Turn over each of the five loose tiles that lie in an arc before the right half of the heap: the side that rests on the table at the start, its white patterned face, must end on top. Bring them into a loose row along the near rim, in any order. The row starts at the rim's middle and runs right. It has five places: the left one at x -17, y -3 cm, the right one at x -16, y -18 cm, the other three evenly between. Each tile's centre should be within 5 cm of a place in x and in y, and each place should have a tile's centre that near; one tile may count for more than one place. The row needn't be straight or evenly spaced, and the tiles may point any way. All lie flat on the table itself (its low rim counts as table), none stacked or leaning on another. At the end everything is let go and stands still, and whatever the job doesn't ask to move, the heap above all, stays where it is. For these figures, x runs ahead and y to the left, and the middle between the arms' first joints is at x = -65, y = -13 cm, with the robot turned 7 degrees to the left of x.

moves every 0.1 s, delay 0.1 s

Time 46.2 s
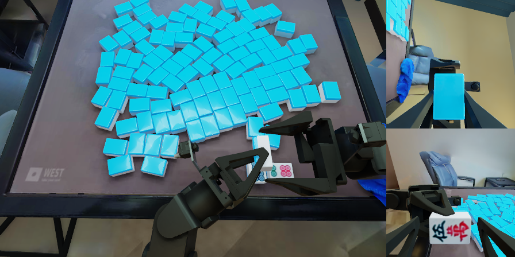C568 R529578273400499500500499600079e614559215 L531579274579479557475403500035e472596171

R500504500
R500502500
hold
hold
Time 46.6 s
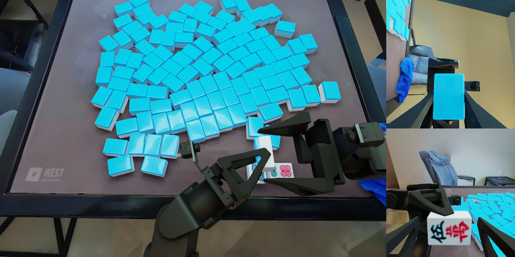C568 R529579273400499500500500600079e614559215 L531579274579479557475403500035e472596172

hold
R500501500500500500462
R500501500500500500462
R500501500500500500476
R500500500500500500492
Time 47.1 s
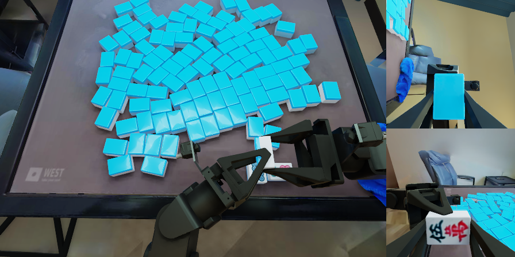C568 R529579273400499500500500600050e614559215 L531579274579479557475403500035e472596172

R500501499500500500492
R500499500500500500492
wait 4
L500500500500500500531
L500501500500500500531
L500500500500500500522
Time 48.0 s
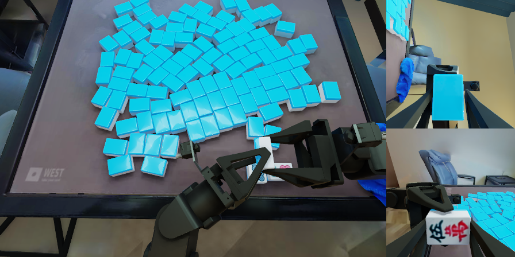C568 R529579273400500500500500600050e614559215 L531579274579479557475403500052e472596172

hold
hold
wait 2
R500501500500500494490 L490503500
R500501500500500487490 L481505500
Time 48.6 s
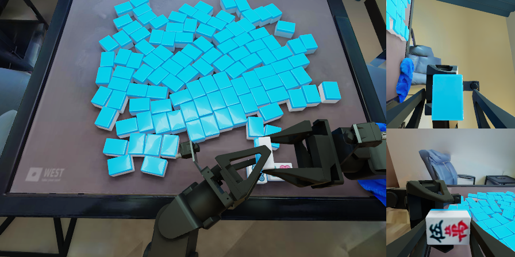C568 R529580273400502500500501600050e614559215 L531579274579479557474403500064e471596171

R503500499501500484490 L476507501
R507498499502499482490 L475505503499498502500
R515504499502499480490 L483501504499498504500
R519510499502499480490 L489496503500499506500
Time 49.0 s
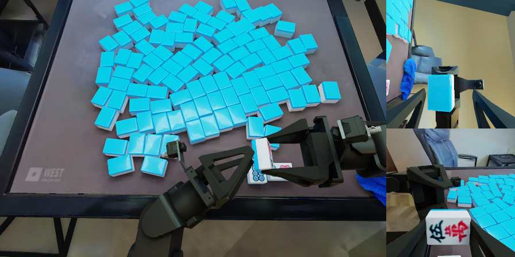C568 R530582273404527500501502600050e617557215 L524581274580481557476403500064e467596171

R522514497502499480490 L494487504501499506500
R524516497501499480490 L495483505502499506500
R527516497501498480490 L495479506503500506500
R529518499501499480490 L495480506503500507500
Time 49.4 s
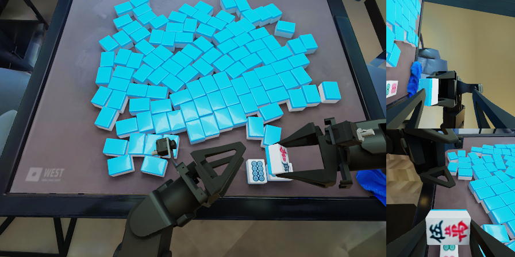C568 R539590273416554500501502600050e622552216 L521579275580488558484401502064e463595172

R530518499501499481490 L496481505503500507500
R530520497501499481490 L497482504502500506500
R528519498501499480490 L498484504502500506500
R526517498501499480490 L498485504502500507500
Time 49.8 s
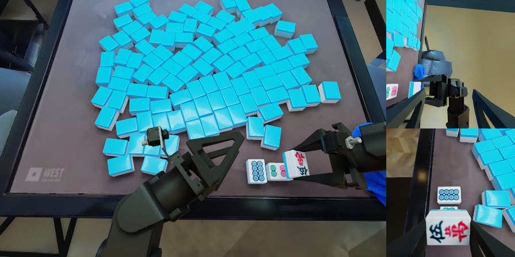C568 R551599272435576500501501600050e625547216 L519574277581495559493400502064e460593176

R521512499501499480490 L499488503502500506500
R519510499500499480490 L500489502502500503500
R512513499501499483490 L501493500
R506515499501499487490 L501496500
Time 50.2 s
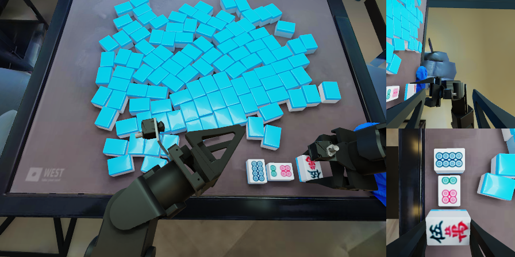C568 R560606273460592500502501600050e625544218 L518571279581499559498400501064e458591178

R502516497500498489490 L501496500
R498512498500498492490 L501497500
R499510500500499496490 L501497500
R502510501 L501497500
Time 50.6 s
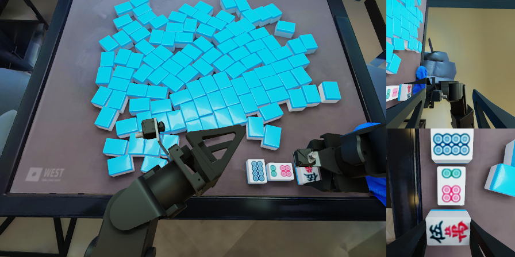C568 R561611272472596499500500600050e622544220 L518571278581499559499400501064e458591178

R505511501 L500497500
R504512499
R502512498
R502513498
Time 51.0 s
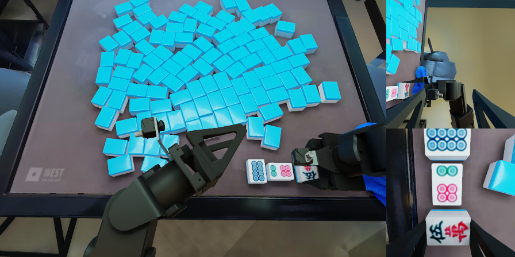C568 R561613273473596501500499600050e622544220 L518570278581499559499400500064e458591179

R502513496
R503511496
R503509496
R502507497
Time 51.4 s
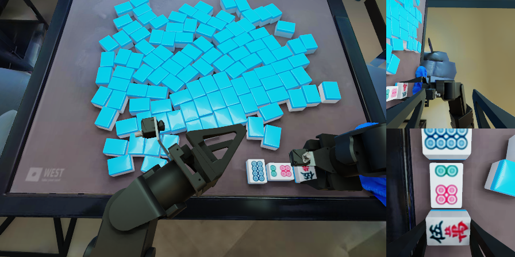C568 R561614273473596501500499600050e621545220 L518570278581499559499400500064e458591179

R502507497
R502507497
R502507497
R502506497
R501503498
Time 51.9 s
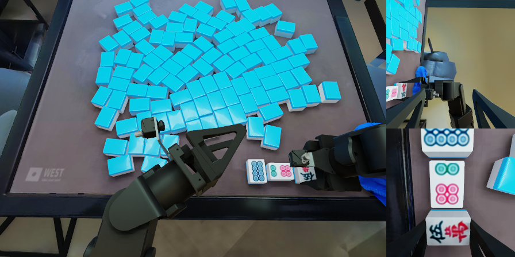C568 R561615273473596500500500600050e621545220 L518570278581499559499400500064e458591179

hold
hold
R500501500500500500519
R500501500500500500519
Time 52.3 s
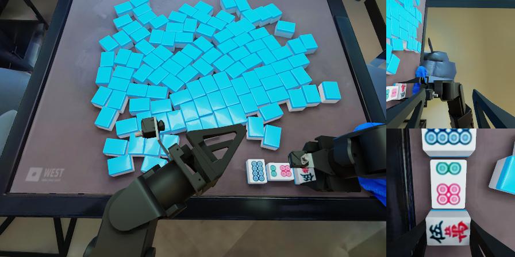C568 R561616272474596500500500600052e621545220 L518570278581499559499400500064e458591179

R500501499500500500513
hold
hold
hold
